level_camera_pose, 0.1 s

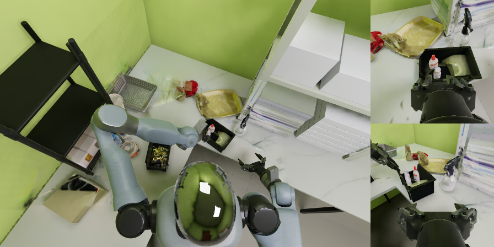R 357 1092 321, -27 60 75, 95 2 32, 103. L 134 1084 451, 39 83 39, 72 -1 -70, 42. Camera 1205, 1 90 43, 100 -1 0
R589773330473560575595502532103 L533771363539583539572499430042

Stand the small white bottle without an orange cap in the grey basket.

L535771364538584540573500431041
